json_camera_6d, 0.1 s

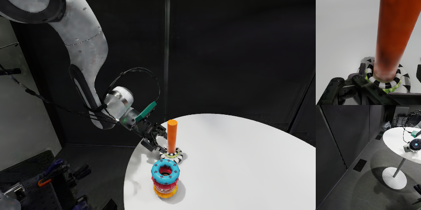R 44 177 672, 81 57 -8, -38 43 -82, 79. Camera 542, -1 -88 -47
{"arm": {"position": [0.044, 0.177, 0.672], "rotation": [0.438, -0.696, -0.569, -0.379, 0.430, -0.819], "gripper": 0.079}}

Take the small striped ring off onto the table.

{"arm": {"position": [0.061, 0.192, 0.680], "rotation": [0.460, -0.683, -0.567, -0.354, 0.444, -0.823], "gripper": 0.079}}
